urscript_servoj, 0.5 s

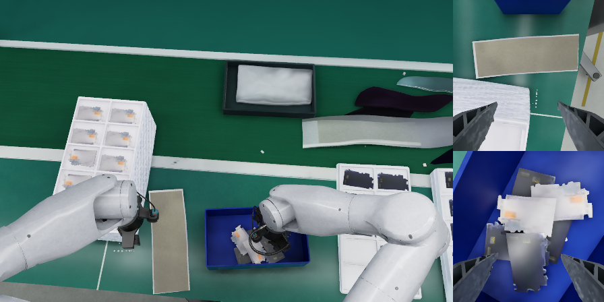R joints 11 -54 -47 -110 28 24 42, 289 -117 66, -11 8 -99, 84 55 -5, 68. L joints -67 -37 76 -130 -51 41 -47, 279 240 234, 0 0 -100, -100 -6 0, 67. Camera 74 -14 1277, 37 2 -93, 3 -100 -1
servoj([0.1877, -0.9418, -0.8176, -1.9285, 0.4839, 0.4111, 0.7318]) # right
rq_move(45) # right
servoj([-1.1609, -0.6387, 1.3267, -2.2613, -0.8889, 0.7122, -0.8268]) # left
rq_move(49) # left

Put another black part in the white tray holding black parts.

servoj([0.1825, -0.8561, -0.9062, -1.9844, 0.3018, 0.3687, 0.5749]) # right
rq_move(44) # right
rq_move(46) # left
